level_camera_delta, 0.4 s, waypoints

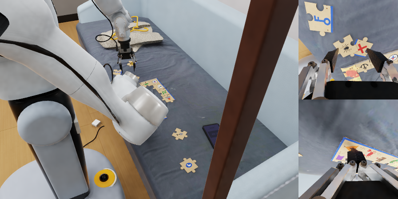R -15 812 829, 30 88 37, -78 0 63, 0. L -126 782 1179, 6 99 -12, 100 -6 6, 63. Camera 823, -1 64 77, 100 1 0

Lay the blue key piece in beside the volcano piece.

R500500500500500500500 L460502538508508504501
